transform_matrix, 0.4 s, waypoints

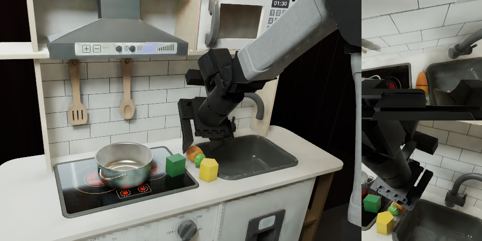R 440 12 40, 65 -1 -76, -12 -99 -9, 66. Camera -115 347 387, 82 -42 -39, -43 -90 6
matrix: 0.752 -0.124 0.648 0.440 -0.153 -0.988 -0.011 0.012 0.642 -0.091 -0.762 0.040; gripper: 0.066

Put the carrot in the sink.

matrix: 0.751 -0.124 0.648 0.445 -0.155 -0.988 -0.009 0.013 0.642 -0.093 -0.761 0.032
